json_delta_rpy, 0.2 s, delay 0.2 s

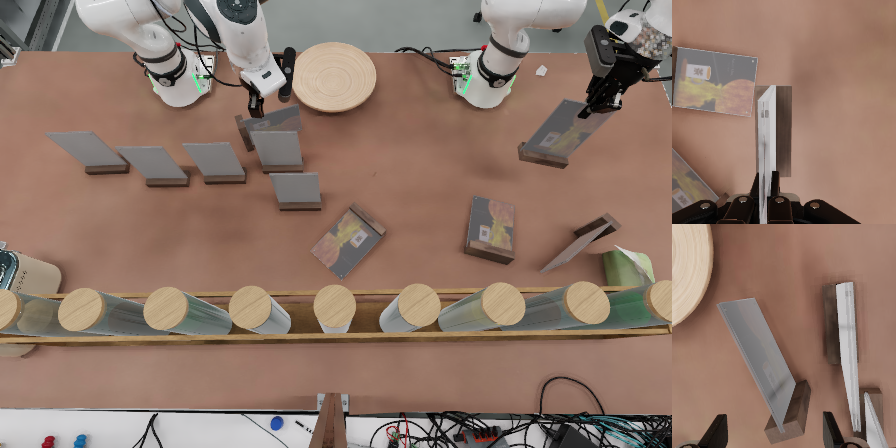R 228 -186 248, -18 -8 -98, 98 -7 -18, 69. L 313 611 322, 12 -10 -99, -98 14 -14, 7. Camera 874 19 1046, -35 0 -94, -1 100 0

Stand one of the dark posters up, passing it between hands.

{"right": {"position": {"x": -6.6, "y": -3.0, "z": -7.5}, "rotation": {"roll": -1.2, "pitch": -1.0, "yaw": 2.5}}, "left": {"position": {"x": -2.1, "y": 16.0, "z": -13.0}, "rotation": {"roll": 0.8, "pitch": 1.4, "yaw": 1.8}, "grip": 0.00}}
